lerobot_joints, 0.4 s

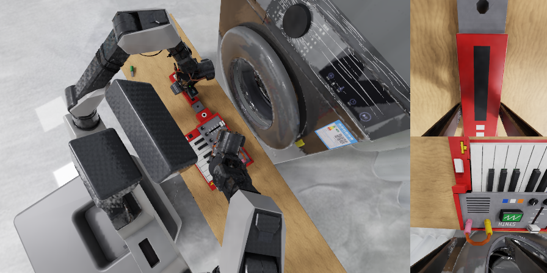R joints 49 109 -61 1 -35 -147, 335 -89 467, 48 1 -88, -2 100 0, 69. L joints -16 119 -68 20 19 75, 340 287 369, 0 26 -97, -100 -1 0, 43. Camera 186 -105 1167, 13 19 -97, 83 -56 0
{"right_j1.pos": 48.7, "right_j2.pos": 109.3, "right_j3.pos": -60.9, "right_j4.pos": 1.3, "right_j5.pos": -35.1, "right_j6.pos": -146.7, "right_grip.pos": 78, "left_j1.pos": -15.8, "left_j2.pos": 119.4, "left_j3.pos": -68.3, "left_j4.pos": 20.5, "left_j5.pos": 19.5, "left_j6.pos": 75.1, "left_grip.pos": 49}

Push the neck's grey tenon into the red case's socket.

{"right_j1.pos": 48.7, "right_j2.pos": 109.3, "right_j3.pos": -60.9, "right_j4.pos": 1.3, "right_j5.pos": -35.1, "right_j6.pos": -146.7, "right_grip.pos": 78, "left_j1.pos": -16.3, "left_j2.pos": 119.4, "left_j3.pos": -68.2, "left_j4.pos": 20.6, "left_j5.pos": 19.5, "left_j6.pos": 74.9, "left_grip.pos": 33}
